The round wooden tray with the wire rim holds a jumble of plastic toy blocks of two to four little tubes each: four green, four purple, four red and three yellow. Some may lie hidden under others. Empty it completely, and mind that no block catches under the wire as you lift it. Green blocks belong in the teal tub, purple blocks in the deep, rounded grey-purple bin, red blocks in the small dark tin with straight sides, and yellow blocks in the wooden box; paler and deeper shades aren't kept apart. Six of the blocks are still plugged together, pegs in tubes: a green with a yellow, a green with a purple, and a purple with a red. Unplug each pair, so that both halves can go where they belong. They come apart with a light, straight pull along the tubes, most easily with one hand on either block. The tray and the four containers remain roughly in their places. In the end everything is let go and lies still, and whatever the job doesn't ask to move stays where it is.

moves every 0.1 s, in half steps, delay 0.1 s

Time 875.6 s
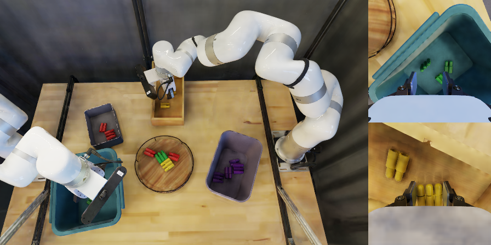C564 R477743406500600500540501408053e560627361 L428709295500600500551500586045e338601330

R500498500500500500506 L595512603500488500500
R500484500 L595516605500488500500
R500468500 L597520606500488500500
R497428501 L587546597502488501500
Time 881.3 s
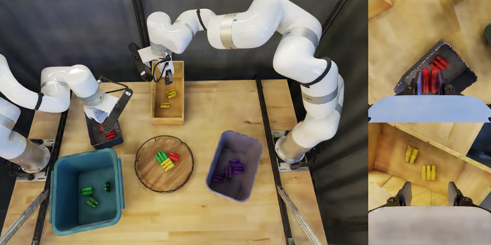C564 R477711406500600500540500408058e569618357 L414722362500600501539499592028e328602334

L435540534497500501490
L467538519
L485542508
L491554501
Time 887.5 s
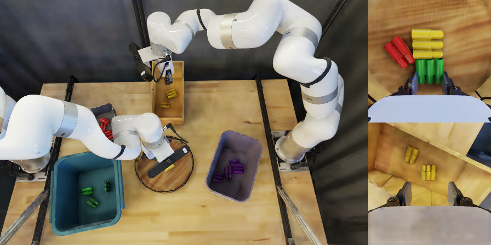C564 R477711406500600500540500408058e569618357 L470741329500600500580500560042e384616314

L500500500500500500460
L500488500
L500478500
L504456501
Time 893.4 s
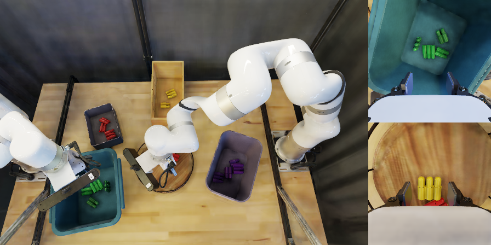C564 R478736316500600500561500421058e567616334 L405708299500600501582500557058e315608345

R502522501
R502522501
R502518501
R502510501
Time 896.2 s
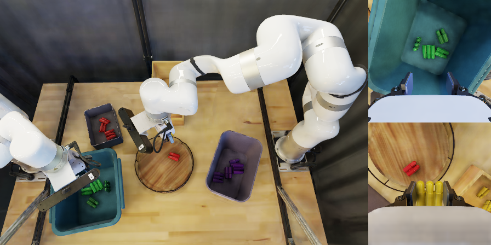C564 R479707337501600500553499415042e580608339 L405708299500600501582500557058e315608345

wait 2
R500504513499502502490
R500508527499504502490
R502520561500506500490
R500530586500508500490
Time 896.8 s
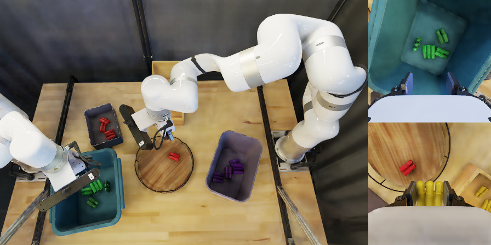C564 R478708343499600499552500415042e579609340 L405708299500600501582500557058e315608345

R503544616501510498490
R503550629501510498490
R504552633501512498490
R503552629501510498490
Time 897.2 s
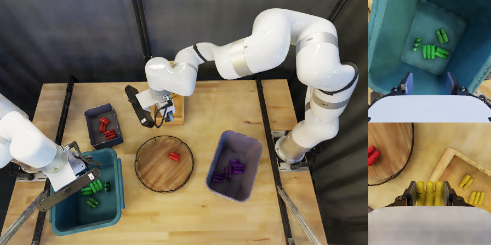C564 R479718369500600500546500411042e575612346 L405708299500600501582500557058e315608345

R502546601500508500490
R501540578500508500490
R499538542500506500490
R499540516500506500490
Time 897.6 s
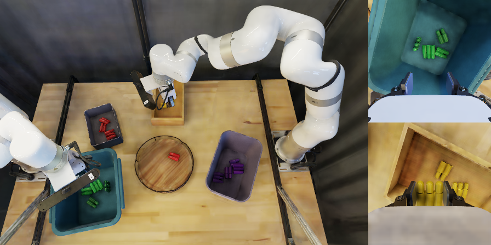C564 R479726386499600500541500409042e569616351 L405708299500600501582500557058e315608345

R502552501
R503564499
R505554497
R504538499
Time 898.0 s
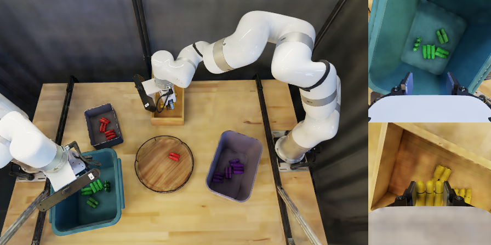C564 R479737386500600500540500408042e566619353 L405708299500600501582500557058e316608345

R500516500500500500518 L511500504500498500500
R502506501501500498518 L525500508500496500500
R500500500500500500516 L555504519500490500500
R498500499500500500506 L579506529500486500500
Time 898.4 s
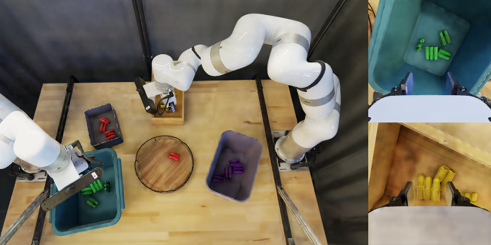C564 R479739386500600500540500408057e564620353 L411708301501600500580499559058e321606342

R500486500 L605508539499482502500
R500470500 L623510543499478502500
R497430501 L632512548502476501500
R497400501 L631512550502478501500
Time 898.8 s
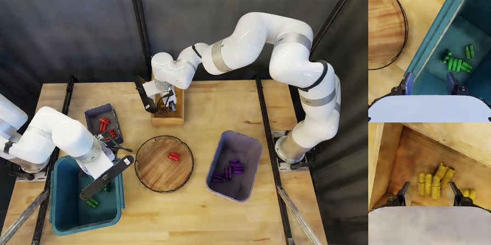C564 R480734386502600499540499408058e567618352 L435709308500600499571500570058e339602331

R491374503 L633512550502478501495
R491366501 L635512551502476501495
R508388500 L633516550504478501495
R526414498 L635520551504478501500
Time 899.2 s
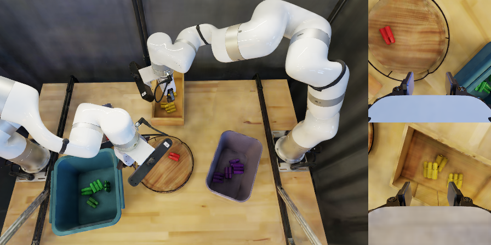C564 R480709386500600500540500408058e577612349 L462711317500600499559501581054e363605320

R577452489 L625546543502476501500
R616472484 L613568540503474499500
R627490483 L571584527502478501500
R616498484 L541590515502482501500
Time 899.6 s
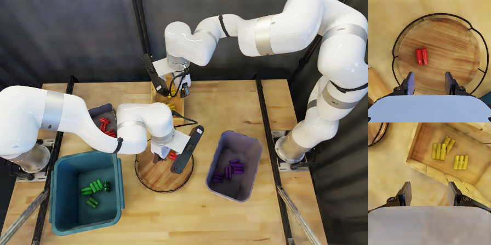C564 R499702384500600500540500408058e592605344 L484723325501600500543500590053e383616314

R582502486 L515570505501488503500
R551500491 L501546503501494503500
R522500496 L502518501
R508500500 L499504502
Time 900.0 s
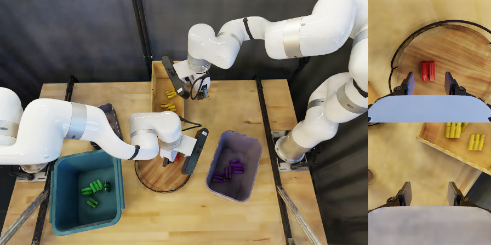C564 R511702382500600500540500408058e603603340 L486733325500600500538500593053e390621313

hold
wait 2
L501508503
L501516503
L500522500
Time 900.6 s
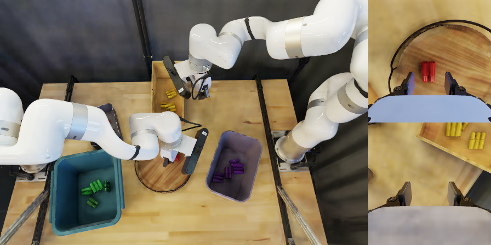C564 R511702382500600500540500408058e604602340 L486734326500600500537500593053e391622313

L498522499
L498522499
L497522501
L497522501
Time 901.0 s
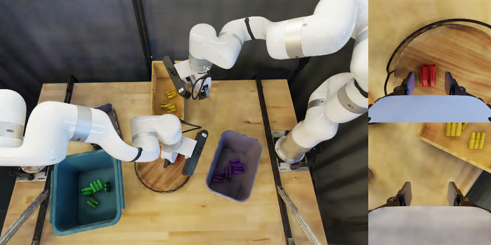C564 R511702382500600500540500408058e604602340 L486738326500600500537500593053e392623312

L497520501
L500512500
L500504500
hold
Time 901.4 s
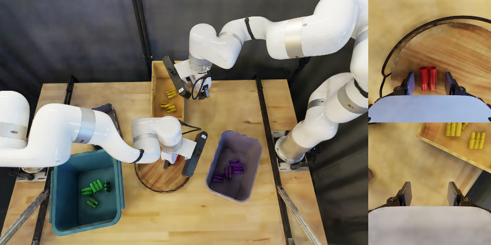C564 R511702382500600500540500408058e604602340 L486741326500600500537500593053e393624312

hold
L500500500500500500460
L500500500500500500460
L500500500500500500460
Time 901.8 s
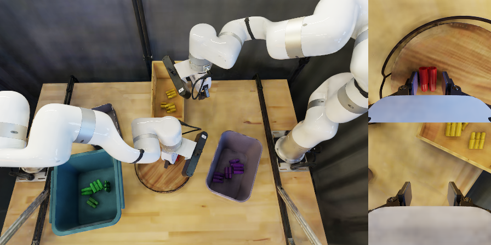C564 R511702382500600500540500408058e604602340 L486741326500600500537500593028e393624312

L500500500500500500473
L500500500500500500473
L500500500500500500473
L500488500
L500476500
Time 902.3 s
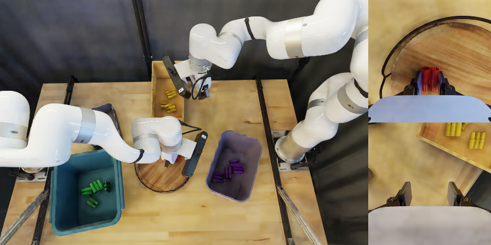C564 R511702382500600500540500408058e604602340 L485740326499600500538500593028e393624312

L502450501
L503434499
L497404501499496497490
L487386507499490497490
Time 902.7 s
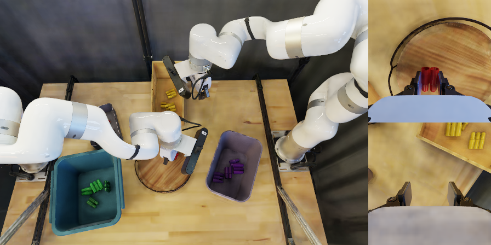C564 R511702382500600500540500408058e604602340 L484728326498600500536500593028e388619314

L480390510499482497490
L471406514501478498490
L474438511501484498490
L484460505499490497490
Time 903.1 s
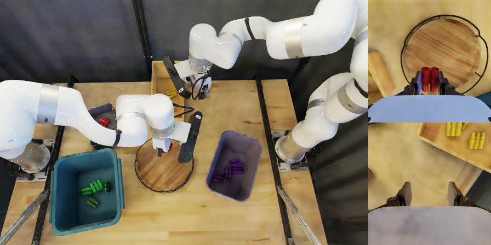C564 R511702382500600500540500408058e604602340 L479709328500600500524500597028e379612316

L491484503
L497496501
hold
hold
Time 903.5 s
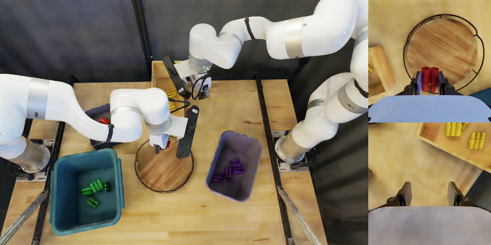C564 R511702382500600500540500408058e603603340 L478707329500600500522500598028e376610317

R499500510 L486504504
R500500521 L475506507
R499500544 L446512519500496500490
R495500561 L423518526500492500490
R496500553 L390528537499490502490
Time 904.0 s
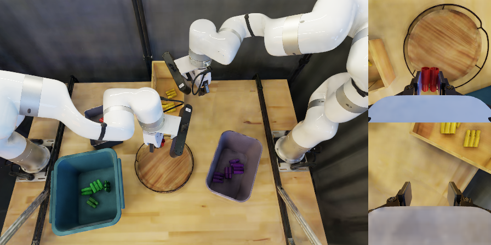C564 R511702390500600500541500409058e601603341 L469710332500600501519499598028e368607320

R497500535 L374532540499490502490
R498500514 L365534541497490501490
R499500504 L366532540497490501490
L366532540497490501490
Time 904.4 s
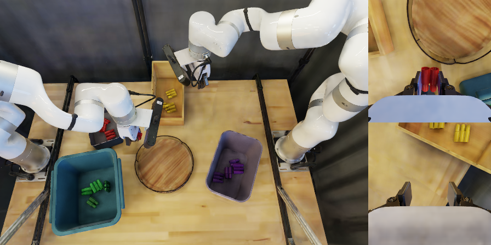C564 R511702394500600500540500408058e599603343 L443716342500600502512498599028e350602328

L368534540496490499490
L373534538496492499490
L378534533497492501490
L409530524498492499490
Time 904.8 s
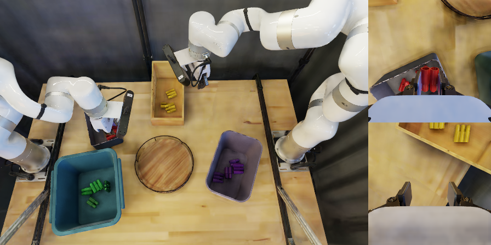C564 R511702394500600500540500408058e599603343 L417723351499600501506499600028e331602335

L433528514498492499490
L464532508498494499490
L487540500
L492552500
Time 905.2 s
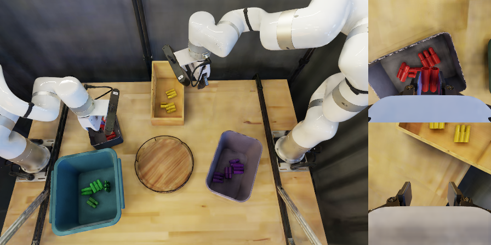C564 R511702394500600500540500408058e599603343 L410730353501600500502500600028e325603335

L492562500
L490552499
L489538501
L494518500501498503518
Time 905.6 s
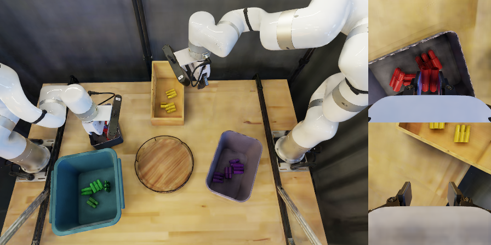C564 R511702394500600500540500408058e599603343 L409739353501600500502500600028e335602335

L496508501501498503518
L500502500500500500515
L500500500500500500505
hold
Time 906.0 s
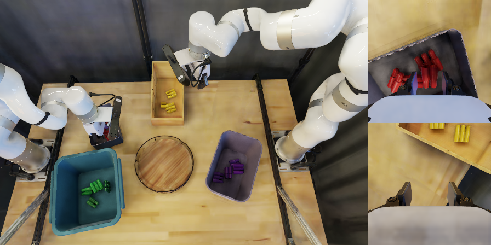C564 R511702394500600500540500408058e599603343 L408740353500600500501500600044e336602334

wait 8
L500486500
L500470500
L506430500
L506400500
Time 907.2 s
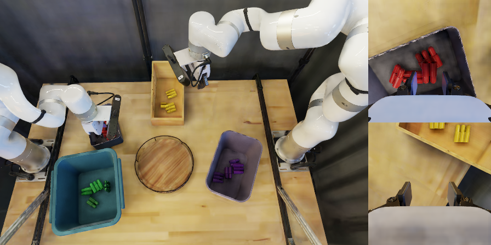C564 R511702394500600500540500408058e599603343 L406734353496600500501500600044e328603335

L518382502500502494500
L516382501500502494500
L516414503500500494500
L512444502
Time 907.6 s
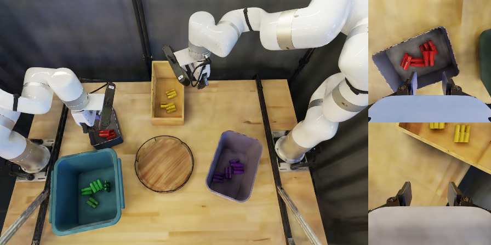C564 R511702394500600500540500408058e599603343 L408713353499600500502500600044e312607336

L502476501
L504492501
hold
hold
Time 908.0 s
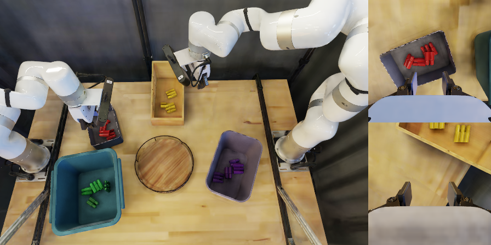C564 R511702394500600500540500408058e599603343 L408710353500600500501500600044e309608336

hold
hold
hold
hold
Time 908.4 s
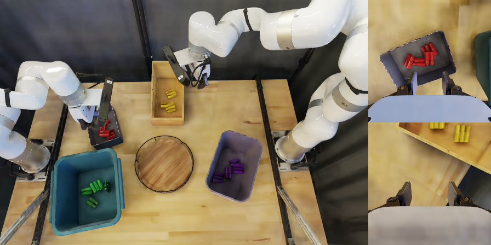C564 R511702394500600500540500408058e599603343 L408710353500600500501500600044e309608336

hold
hold
hold
hold
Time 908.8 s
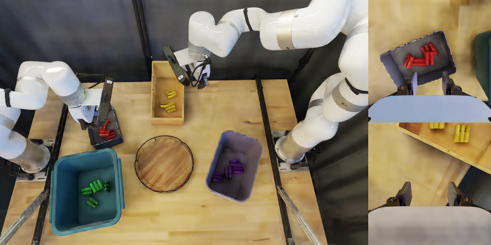C564 R511702394500600500540500408058e599603343 L408710353500600500501500600044e309608336

hold
hold
hold
hold
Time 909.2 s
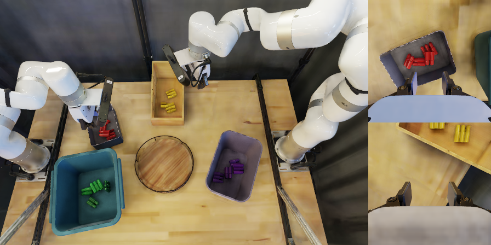C564 R511702394500600500540500408058e599603343 L408710353500600500501500600044e309608336

done
